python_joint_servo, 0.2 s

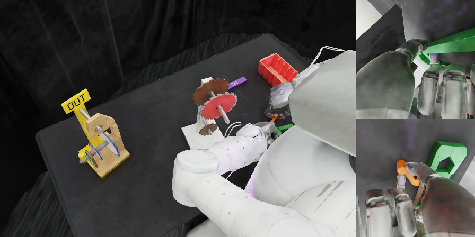R joints 79 -71 -31 97 -124 -7 16, 332 -302 19, -9 -5 -100, -80 -59 10, 9, tips -39 -87 193, -40 -104 195, -24 -78 98, -3 -82 92, 18 -87 80. L joints 66 -4 -28 78 -73 -10 -8, 252 -223 12, -44 -45 -78, 81 -57 -13, 13, tips -41 82 193, -42 102 193, -25 75 101, -5 78 96, 15 81 86. Camera 65 416 960, 44 -35 -83, -61 -80 1
right.servo_j([1.371, -1.243, -0.536, 1.693, -2.167, -0.127, 0.273])
right.gripper.move(0.009)
right.move_thumb(-0.039, -0.087, 0.193)
right.move_index(-0.040, -0.104, 0.195)
right.move_middle(-0.024, -0.078, 0.098)
right.move_ring(-0.003, -0.082, 0.092)
right.move_little(0.018, -0.087, 0.080)
left.servo_j([1.152, -0.077, -0.489, 1.369, -1.266, -0.180, -0.133])
left.gripper.move(0.013)
left.move_thumb(-0.041, 0.082, 0.193)
left.move_index(-0.042, 0.102, 0.193)
left.move_middle(-0.025, 0.075, 0.101)
left.move_ring(-0.005, 0.078, 0.096)
left.move_little(0.015, 0.081, 0.086)

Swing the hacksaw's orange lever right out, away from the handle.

right.servo_j([1.371, -1.232, -0.533, 1.684, -2.166, -0.123, 0.263])
right.gripper.move(0.001)
right.move_thumb(-0.039, -0.086, 0.194)
left.servo_j([1.153, -0.077, -0.494, 1.372, -1.266, -0.173, -0.136])
left.gripper.move(0.000)
